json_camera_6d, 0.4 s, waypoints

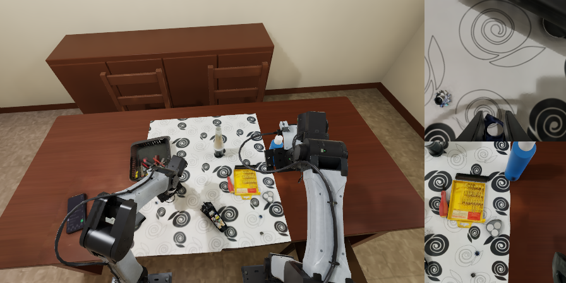R 223 58 648, -1 13 99, 99 -11 2, 98. L -198 217 893, -27 38 88, 73 -51 45, 17. Camera 876, -3 -62 -78
{"right": {"position": [0.223, 0.058, 0.648], "rotation": [-0.112, -0.985, 0.133, 0.994, -0.110, 0.021], "gripper": 0.098}, "left": {"position": [-0.198, 0.217, 0.893], "rotation": [-0.624, -0.769, 0.137, 0.732, -0.515, 0.446], "gripper": 0.017}}

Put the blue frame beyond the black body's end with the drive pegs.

{"right": {"position": [0.223, 0.058, 0.648], "rotation": [-0.112, -0.985, 0.132, 0.994, -0.110, 0.021], "gripper": 0.098}, "left": {"position": [-0.081, 0.218, 0.888], "rotation": [-0.670, -0.740, 0.062, 0.681, -0.580, 0.447], "gripper": 0.011}}
